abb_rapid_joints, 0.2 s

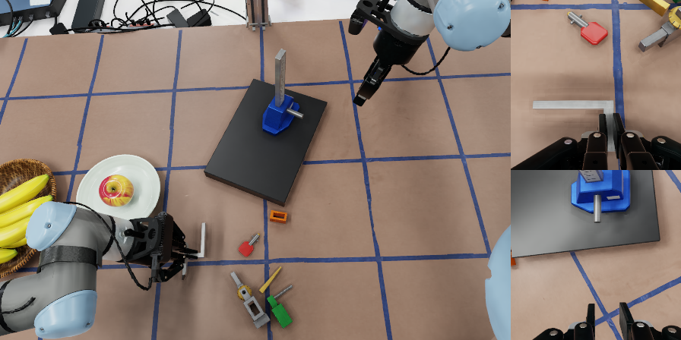R joints 86 -67 82 -96 -75 -65, 616 -216 182, -14 28 -95, 84 -47 -26, 26. L joints -78 -90 -148 -39 59 103, 326 159 33, 0 -54 -84, -100 0 0, 9. Camera 171 -20 808, 41 4 -91, -2 -100 -5
T_ROB_R: MoveAbsJ [85.5,-66.8,82.5,-96.2,-75.2,-64.8], vmax, fine, tool0;
T_ROB_R: g_MoveTo 25.6;
T_ROB_L: MoveAbsJ [-78.4,-89.7,-148.3,-39.2,58.9,102.9], vmax, fine, tool0;
T_ROB_L: g_MoveTo 9.4;

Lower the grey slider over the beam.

T_ROB_R: g_MoveTo 25.4;
T_ROB_L: MoveAbsJ [-78.5,-91.7,-148.8,-36.7,59.0,102.9], vmax, fine, tool0;
T_ROB_L: g_MoveTo 0.4;
